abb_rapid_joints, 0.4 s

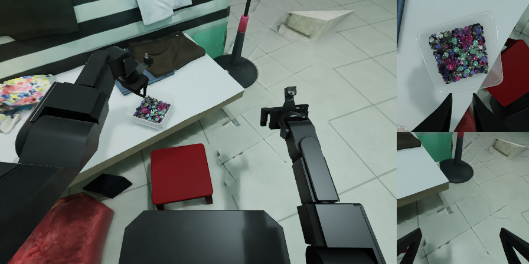R joints -6 8 0 -86 0 1 34, 610 -265 189, 85 -7 -52, 0 -99 14, 99. L joints 48 -13 -14 37 14 -36 -74, 697 247 178, 11 -7 -99, -56 -83 -1, 27. Torso joints 201. Base. Camera 219 25 697, 50 0 -86, 0 -100 0
T_ROB_R: MoveAbsJ [-5.8,8.2,0.3,-86.4,0.0,0.6,33.8], vmax, fine, tool0;
T_ROB_R: g_MoveTo 99.4;
T_ROB_L: MoveAbsJ [47.5,-12.9,-14.0,37.4,13.9,-35.8,-74.4], vmax, fine, tool0;
T_ROB_L: g_MoveTo 26.7;
Set_torso [200.8];
Set_base [0.0,0.0,0.0];

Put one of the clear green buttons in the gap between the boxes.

T_ROB_R: MoveAbsJ [-5.8,8.2,0.3,-85.9,0.0,0.6,32.8], vmax, fine, tool0;
T_ROB_R: g_MoveTo 99.3;
T_ROB_L: MoveAbsJ [47.5,-12.5,-13.2,36.5,12.0,-36.4,-73.4], vmax, fine, tool0;
T_ROB_L: g_MoveTo 26.3;
Set_torso [206.8];
Set_base [-0.1,0.0,0.0];
